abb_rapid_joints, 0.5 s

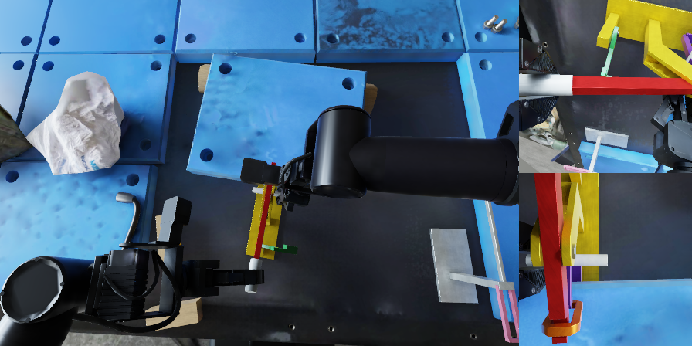R joints -55 -23 98 -97 -49 62 0, 277 -12 67, 2 18 -98, 99 -14 -1, 14. L joints 37 28 -1 -128 109 69 45, 85 47 203, -6 -68 -73, 13 -73 67, 24. Camera 161 19 764, 24 4 -97, 4 -100 -4
T_ROB_R: MoveAbsJ [-54.5,-23.5,97.6,-97.5,-49.2,62.3,-0.4], vmax, fine, tool0;
T_ROB_R: g_MoveTo 14.1;
T_ROB_L: MoveAbsJ [37.3,27.9,-0.7,-128.3,108.7,68.6,44.7], vmax, fine, tool0;
T_ROB_L: g_MoveTo 24.0;

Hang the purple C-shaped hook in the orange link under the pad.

T_ROB_R: MoveAbsJ [-56.0,-22.7,98.9,-93.9,-47.4,59.7,2.9], vmax, fine, tool0;
T_ROB_R: g_MoveTo 0.0;
T_ROB_L: g_MoveTo 0.0;
